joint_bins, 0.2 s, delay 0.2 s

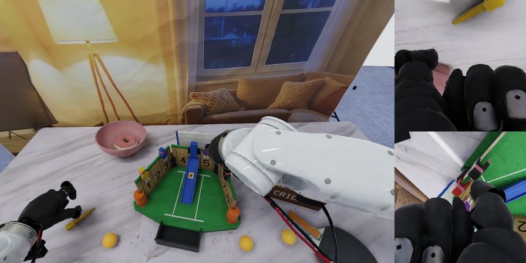R joints -24 -49 5 -110 -45 26 54, 475 -86 200, 3 -23 -97, -100 -9 -1, 23, tips -54 -114 190, -43 -145 199, -50 -116 104, -25 -109 113, -14 -106 107. L joints 92 -9 -39 -112 -8 30 37, 400 362 102, 47 -40 -79, 73 67 10, 30, tips -22 118 209, -9 146 209, -23 116 122, -2 109 119, 11 106 111. Camera 164 -9 619, 72 1 -69, 0 -100 -2

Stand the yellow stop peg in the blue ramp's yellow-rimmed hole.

128 128 128 128 128 128 128 69 128 128 128 128 128 128 128 128 128 128 128 128 128 128 128 133 127 129 135 123 115 136 87 128 128 128 128 128 128 128 128 128 128 128 128 128 128 128
